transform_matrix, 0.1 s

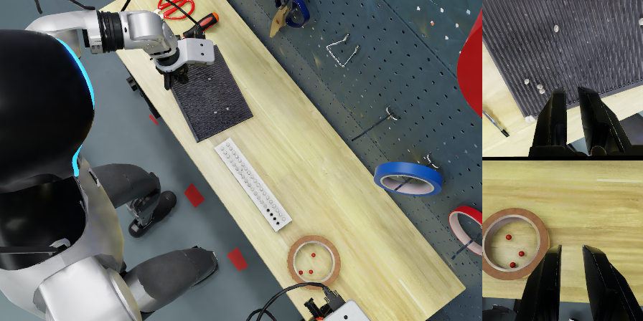R 264 -324 102, 70 7 -71, 10 -99 -1, 17. L 264 232 51, 17 -7 -98, -44 -90 -1, 11. Camera 144 -193 873, 15 23 -96, 85 -53 0
right matrix: 0.709 0.100 0.698 0.264 0.067 -0.995 0.074 -0.324 0.702 -0.006 -0.712 0.102; gripper: 0.017
left matrix: 0.883 -0.439 0.168 0.264 -0.433 -0.899 -0.069 0.232 0.181 -0.012 -0.983 0.051; gripper: 0.011

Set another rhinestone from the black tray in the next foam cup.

right matrix: 0.710 0.100 0.698 0.264 0.066 -0.995 0.075 -0.324 0.702 -0.008 -0.713 0.102
left matrix: 0.919 -0.364 0.154 0.264 -0.369 -0.929 0.008 0.267 0.140 -0.064 -0.988 0.029; gripper: 0.010
